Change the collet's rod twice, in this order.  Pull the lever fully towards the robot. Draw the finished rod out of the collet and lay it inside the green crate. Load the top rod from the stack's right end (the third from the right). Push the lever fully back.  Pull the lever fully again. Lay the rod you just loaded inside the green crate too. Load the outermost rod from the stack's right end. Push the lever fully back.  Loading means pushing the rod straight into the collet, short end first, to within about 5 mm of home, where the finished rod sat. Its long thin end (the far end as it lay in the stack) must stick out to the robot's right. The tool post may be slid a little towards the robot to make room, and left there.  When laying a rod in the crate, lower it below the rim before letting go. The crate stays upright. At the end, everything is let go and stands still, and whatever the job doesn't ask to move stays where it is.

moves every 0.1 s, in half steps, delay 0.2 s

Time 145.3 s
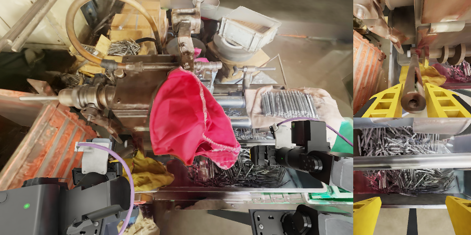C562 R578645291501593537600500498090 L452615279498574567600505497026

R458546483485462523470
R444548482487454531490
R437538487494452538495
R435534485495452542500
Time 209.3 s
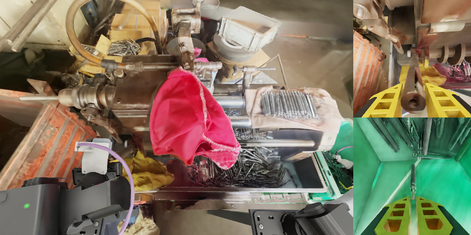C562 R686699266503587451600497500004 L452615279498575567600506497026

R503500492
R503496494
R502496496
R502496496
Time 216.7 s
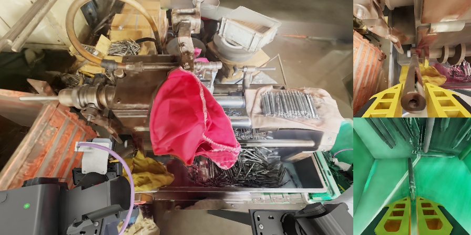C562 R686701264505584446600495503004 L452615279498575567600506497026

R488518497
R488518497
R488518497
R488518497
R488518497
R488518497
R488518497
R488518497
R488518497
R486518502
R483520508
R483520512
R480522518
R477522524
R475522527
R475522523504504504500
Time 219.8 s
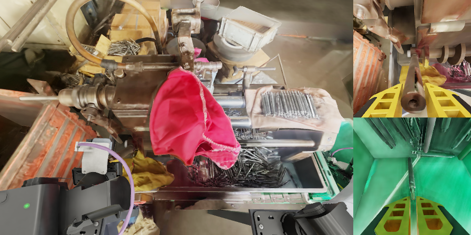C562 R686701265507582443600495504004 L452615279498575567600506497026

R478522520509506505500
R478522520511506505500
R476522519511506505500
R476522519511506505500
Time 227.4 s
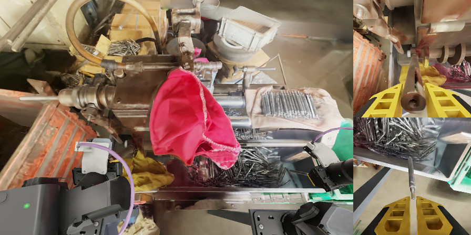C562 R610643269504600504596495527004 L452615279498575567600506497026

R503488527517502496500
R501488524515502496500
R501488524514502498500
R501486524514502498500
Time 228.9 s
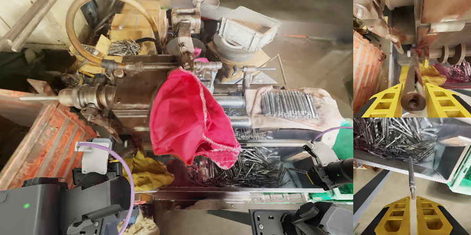C562 R610644271505600506596494526004 L452615279498575567600506497026

R456562535513488524500
R455558539518486522500
R455554541522484521500
R452552537522484521500
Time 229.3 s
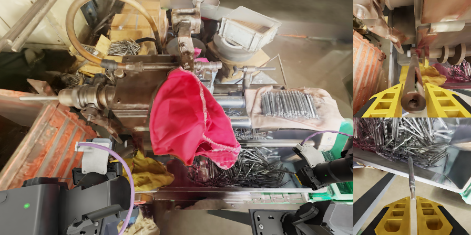C562 R604653271493600504595505530004 L452615279498575567600506497026

R448550534522486521500
R446548530522486521500
R445544528522486521500
R445540526524486521500
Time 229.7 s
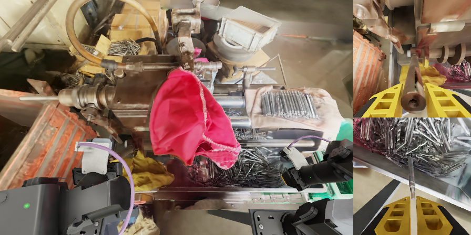C562 R596664272480598505592517536004 L452615279498575567600506497026

R445538526524488523500
R445534526526490523500
R445532526526490523500
R447528528528492521500
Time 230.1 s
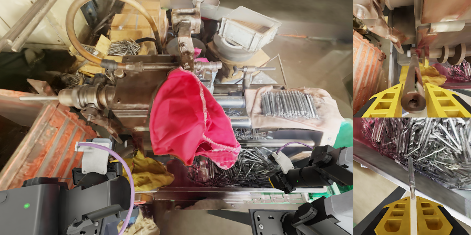C562 R588672271469595507587525541004 L452615279498575567600506497026

R445526526528494521500
R447522526528496521500
R451520529528498521500
R456516535530504519500
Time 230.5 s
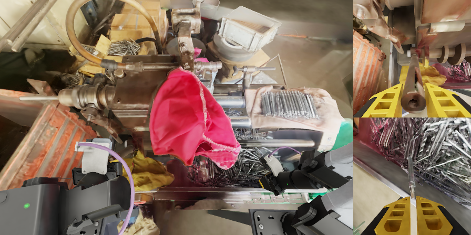C562 R581678271461591512584530546004 L452615279498575567600506497026

R460514536530508519500
R465510540530512519500
R469508543530516521500
R473506547530518519500
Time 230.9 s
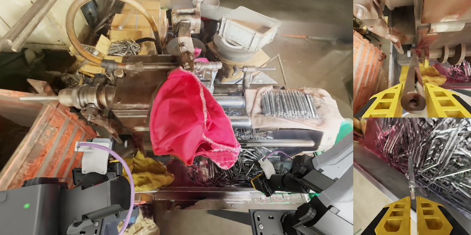C562 R575684272455587520582532547004 L452615279498575567600506497026

R478504552532520520500
R487504563534522518500
R492502570536522518500
R501504579536524516500
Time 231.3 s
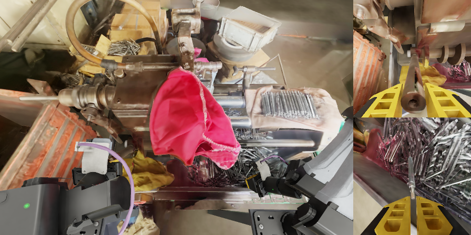C562 R572687274451583529583534543004 L452615279498575567600506497026

R509502583538526516500
R513502582537526514500
R516498576535522512500
R516494570531518510500
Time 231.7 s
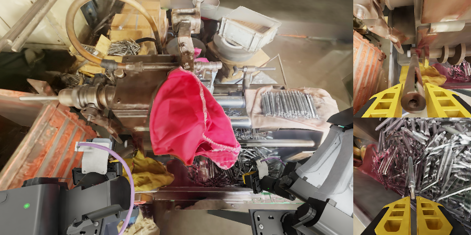C562 R572692280452577543587534536004 L452615279498575567600506497026

R511486560527512507500
R510484553528508505500
R507484545526504503500
R505486543526500503500
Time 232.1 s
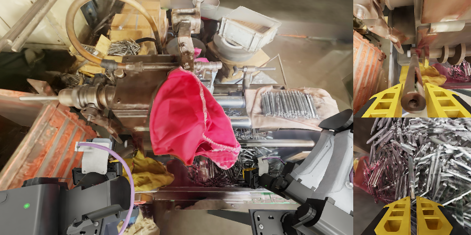C562 R574694286456572553590532530004 L452615279498575567600506497026

R505486543526498501500
R507484543526498501500
R506484541524498501500
R502482534522498502500
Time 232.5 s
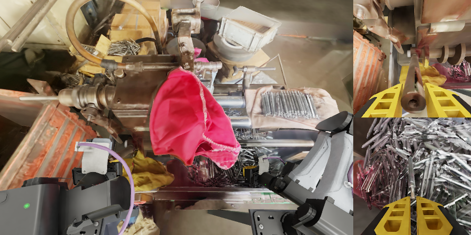C562 R576696289459570558591528530004 L452615279498575567600506497026

R499480530520496504500
R495480526517496506500
R495480526515496506500
R495480526515496506500
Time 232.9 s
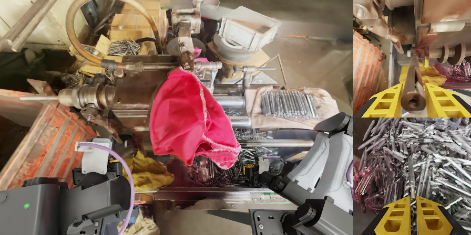C562 R577696290460569560591526531004 L452615279498575567600506497026

R495480524515496506500
R493480523515496506500
R493480523515496506500
R493480523515496506500
R493480523515496506500
R493480523515496506500
R494480521513496506500
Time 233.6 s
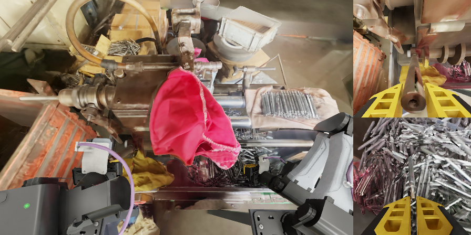C562 R577696290460569560592526531004 L452615279498575567600506497026

R494480521513496506500
R494480521513496506500
R494480521513496506500
R500484538521496506500
R506486555527498509500
R511490566531498508500
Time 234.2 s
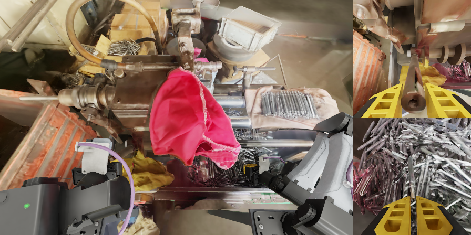C562 R577696291460568561592526531004 L452615279498575567600506497026

R511488564531498510500
R507486561529496509500
R507484559529496509500
R506486553527496509500
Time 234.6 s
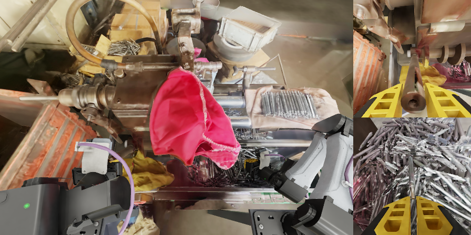C562 R580698299460560569592523533004 L452615279498575567600506497026

R505488549523496507500
R505490545519496506500
R505490545520496504500
R505490543520496504500
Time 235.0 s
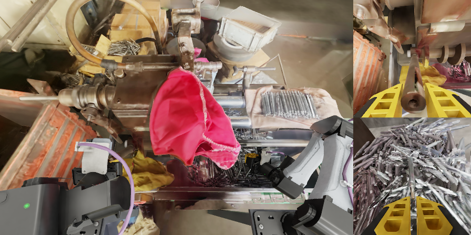C562 R583699306460554574592522534004 L452615279498575567600506497026

R502490538518496504500
R499488530516494504500
R491486527514492502500
R485484525514490504500
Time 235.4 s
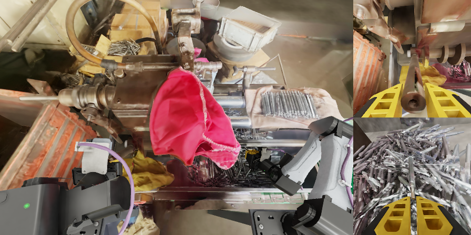C562 R585700310460551576592521534004 L452615279498575567600506497026

R479484524514490504500
R479484524514488504500
R479484524514488504500
R483484522514490502500
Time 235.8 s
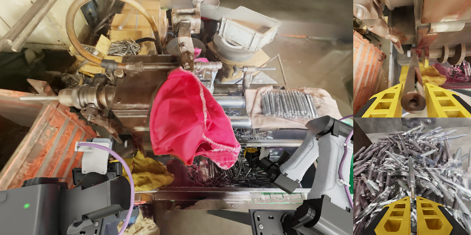C562 R583701312458549576591521537004 L452615279498575567600506497026

R488484517512492501500
R490484513510494503500
R493484511510496503500
R493484511510496501500
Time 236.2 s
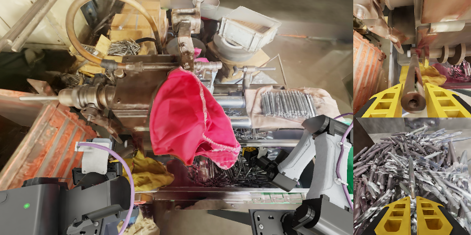C562 R582701314456548576590520539004 L452615279498575567600506497026

R493482511510494501500
R494482513510494501500
R494482513510494501500
R494482513510494501500
